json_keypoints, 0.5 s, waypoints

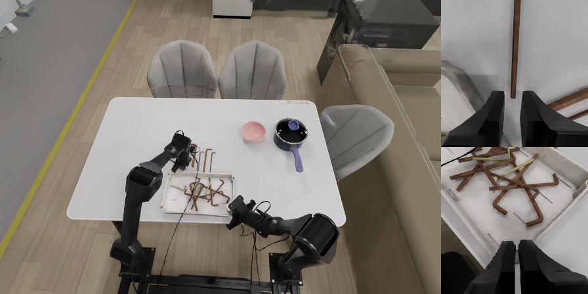R 203 -80 54, 48 50 -72, 72 -69 0, 2. L 423 157 29, 5 8 -100, 86 -51 0, 15. Camera -140 -42 1045, 56 2 -83, 4 -100 0
{"right": {"points": [145.5, -139.6, 140.2, 194.9, -72.1, 53.5, 210.7, -87.2, 53.5]}, "left": {"points": [417.3, 147.2, 148.5, 438.3, 148.0, 29.1, 407.8, 166.1, 29.1]}}

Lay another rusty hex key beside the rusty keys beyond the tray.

{"right": {"points": [145.4, -140.0, 139.4, 193.7, -72.9, 51.8, 210.1, -88.4, 51.8]}, "left": {"points": [418.7, 150.0, 132.6, 439.4, 151.0, 13.0, 408.3, 169.2, 13.2]}}
